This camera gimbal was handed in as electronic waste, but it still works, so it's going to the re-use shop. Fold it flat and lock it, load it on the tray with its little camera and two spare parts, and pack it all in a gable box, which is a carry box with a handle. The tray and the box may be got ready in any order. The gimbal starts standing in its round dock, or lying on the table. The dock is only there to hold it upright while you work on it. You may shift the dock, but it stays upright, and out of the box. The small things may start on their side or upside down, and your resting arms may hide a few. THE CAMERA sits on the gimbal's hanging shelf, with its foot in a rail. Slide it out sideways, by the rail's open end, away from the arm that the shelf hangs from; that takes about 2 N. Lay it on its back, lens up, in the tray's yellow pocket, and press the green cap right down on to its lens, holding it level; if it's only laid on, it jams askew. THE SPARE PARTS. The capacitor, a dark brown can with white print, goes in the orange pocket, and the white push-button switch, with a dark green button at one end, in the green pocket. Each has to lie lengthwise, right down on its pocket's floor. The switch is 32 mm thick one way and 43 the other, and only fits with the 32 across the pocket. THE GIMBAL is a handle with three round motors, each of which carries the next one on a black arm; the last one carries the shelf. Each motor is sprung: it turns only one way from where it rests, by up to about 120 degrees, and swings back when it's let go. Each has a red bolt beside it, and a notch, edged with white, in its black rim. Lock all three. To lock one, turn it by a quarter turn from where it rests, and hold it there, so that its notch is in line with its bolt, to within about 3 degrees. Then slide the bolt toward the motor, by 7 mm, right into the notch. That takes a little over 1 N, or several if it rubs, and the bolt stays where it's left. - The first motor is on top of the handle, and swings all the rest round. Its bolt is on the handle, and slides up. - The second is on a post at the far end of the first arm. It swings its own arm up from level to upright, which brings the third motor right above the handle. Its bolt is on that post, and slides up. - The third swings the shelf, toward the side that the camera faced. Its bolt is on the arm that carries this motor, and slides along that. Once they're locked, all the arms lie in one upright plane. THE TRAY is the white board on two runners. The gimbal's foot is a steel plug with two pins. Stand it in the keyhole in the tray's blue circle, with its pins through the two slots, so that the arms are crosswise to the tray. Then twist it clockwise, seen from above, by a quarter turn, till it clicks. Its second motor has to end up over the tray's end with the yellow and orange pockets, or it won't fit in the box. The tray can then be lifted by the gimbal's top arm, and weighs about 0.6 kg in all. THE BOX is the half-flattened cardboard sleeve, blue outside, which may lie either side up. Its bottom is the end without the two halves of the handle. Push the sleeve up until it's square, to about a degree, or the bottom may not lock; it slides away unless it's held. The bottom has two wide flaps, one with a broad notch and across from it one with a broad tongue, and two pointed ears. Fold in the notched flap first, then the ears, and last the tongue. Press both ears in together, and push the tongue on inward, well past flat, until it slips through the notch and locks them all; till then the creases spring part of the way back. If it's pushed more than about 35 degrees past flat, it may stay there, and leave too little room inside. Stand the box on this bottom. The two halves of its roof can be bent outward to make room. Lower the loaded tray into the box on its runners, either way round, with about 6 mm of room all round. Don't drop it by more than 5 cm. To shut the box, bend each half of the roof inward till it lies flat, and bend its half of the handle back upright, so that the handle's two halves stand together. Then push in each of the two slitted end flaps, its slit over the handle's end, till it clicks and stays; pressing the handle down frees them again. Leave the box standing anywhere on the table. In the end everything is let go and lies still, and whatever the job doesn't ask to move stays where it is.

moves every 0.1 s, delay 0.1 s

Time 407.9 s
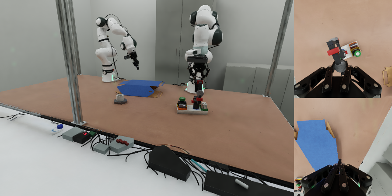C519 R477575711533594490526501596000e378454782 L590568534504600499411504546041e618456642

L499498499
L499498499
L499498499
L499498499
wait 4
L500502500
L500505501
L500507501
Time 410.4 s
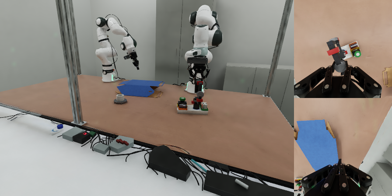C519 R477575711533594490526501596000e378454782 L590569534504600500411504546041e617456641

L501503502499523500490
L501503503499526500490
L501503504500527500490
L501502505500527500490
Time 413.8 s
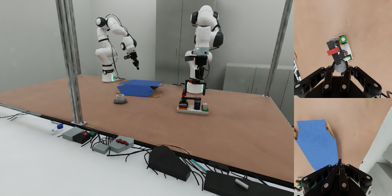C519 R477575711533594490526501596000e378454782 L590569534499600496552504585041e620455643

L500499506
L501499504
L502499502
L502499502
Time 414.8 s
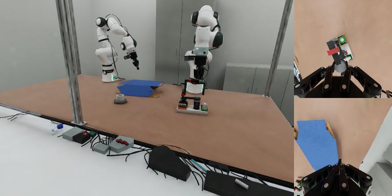C519 R477575711533594490526501596000e378454782 L589569535498600496560504580041e621455644

L504499493500505499490
L504499493
L504499493
L504499493
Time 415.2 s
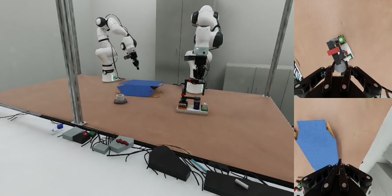C519 R477575711533594490526501596000e378454782 L590569535498600496564504576041e621455644

L504499493
L504499493
L503499493
L502499493
L501499494
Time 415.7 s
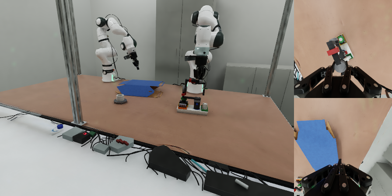C519 R477575711533594490526501596000e378454782 L590569535498600496565504576041e621455644

L500499494
L500499495
L500499495
L500499496
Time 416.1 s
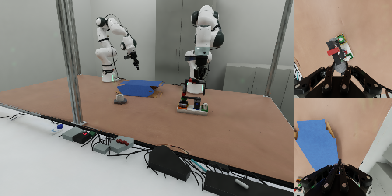C519 R477575711533594490526501596000e378454782 L591569534499600496566504575041e621455644

L499499496
L499499496
L499499496
L499499496
L499499496
L499499496
L499499497
L499499498
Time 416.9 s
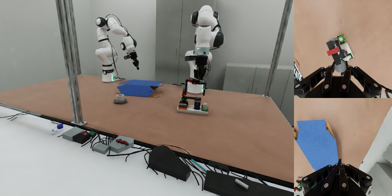C519 R477575711533594490526501596000e378454782 L591569534499600496565503575041e620455643

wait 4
L500499500
hold
L500499500
L501500501
L501500501500500500540
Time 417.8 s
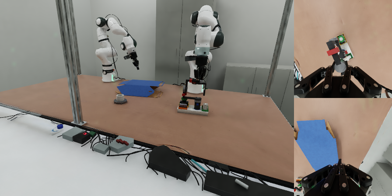C519 R477575711533594490526501596000e378454782 L591569533499600496565503576041e620455643

L501500501500500500540
L500500501500500500540
L500500501500500500533
L500502503501501500521
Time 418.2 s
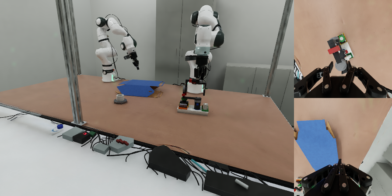C519 R477575711533594490526501596000e378454782 L591568533499600496565504576065e620455643

L500504505501501500509
L500505506
L500505506
L500505506
L500505506
L500505506
L500505506
L500505506
L499505506
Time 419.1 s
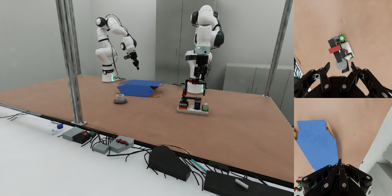C519 R477575711533594490526501596000e378454782 L591568532499600495565504576080e620455643

L499504505
L499479504
L499454504
L485443513500496499500
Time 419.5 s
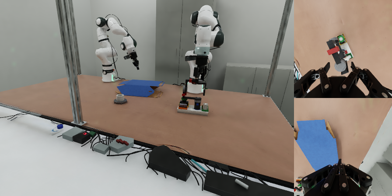C519 R477575711533594490526501596000e378454782 L591568533500600497566503575080e620455643

L472439521499491498500
L464455528499486496500
L463473530499483494500
L467488527500482493500
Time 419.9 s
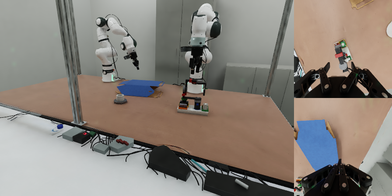C519 R477575711533594490526501596000e378454782 L583555537499600499561501579080e622455648

L468495525500481493500
L468496523500480492500
L469496520499481492500
L468495519499481491500
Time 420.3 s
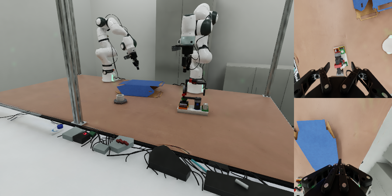C519 R477575711533594490526501596000e378454782 L569553548503600502544496590080e621455649

L466496518499481491500
L467496516499481491500
L465497515499481491500
L463497515500480492500
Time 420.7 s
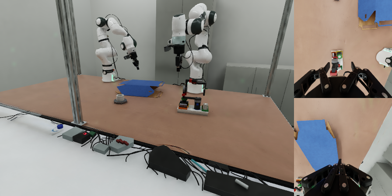C519 R477575711533594490526501596000e378454782 L558552556508600505527493596080e618455649

L463497515500481492500
L461497517500480493500
L458497519501479493500
L459497519501480494500
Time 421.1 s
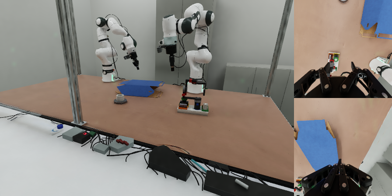C519 R477575711533594490526501596000e378454782 L548552562514599508509490599080e612455646

L457499519501480494500
L456500518501479494500
L458501517501480494500
L457504517501479494500
